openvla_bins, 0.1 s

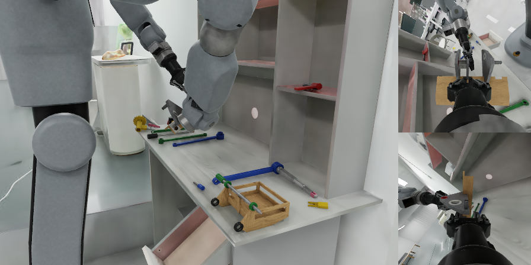R -15 -78 1083, -5 -7 100, 63 78 9, 52. L -12 -126 1114, 57 81 -16, -77 59 26, 7. Camera 410, 0 -96 -28

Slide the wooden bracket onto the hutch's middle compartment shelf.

128 128 130 128 128 128 127 128 128 128 128 128 128 0
